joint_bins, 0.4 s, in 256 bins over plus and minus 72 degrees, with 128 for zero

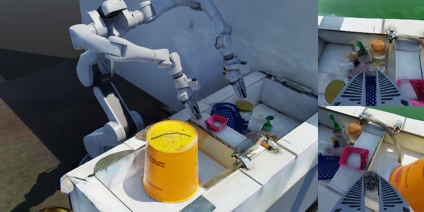R joints 51 -7 -116 -99 152 -8 -56, 516 150 99, 44 17 -88, 38 -93 1, 39. L joints -79 59 148 -92 -138 35 33, 621 416 149, 43 12 -89, 14 -99 -6, 27. Camera 1535 -1038 1218, -61 55 -56, 67 74 0

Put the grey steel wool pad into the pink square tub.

127 152 125 165 138 118 135 43 128 128 128 128 128 128 128 60
